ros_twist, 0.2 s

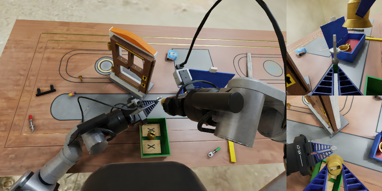R 358 -154 214, 49 27 -83, 30 -95 -13, 27. L 395 -125 121, 47 -88 -9, -88 -46 -15, 9. Camera 141 -7 723, 43 -10 -90, -5 -99 9

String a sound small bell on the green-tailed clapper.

right_twist: {linear: {x: 0.102, y: 0.045, z: -0.013}, angular: {x: -0.09, y: -0.17, z: 0.05}}
right_gripper: {position: 0.000}
left_twist: {linear: {x: 0.000, y: 0.000, z: 0.000}, angular: {x: 0.00, y: 0.00, z: 0.00}}
left_gripper: {position: 0.000}
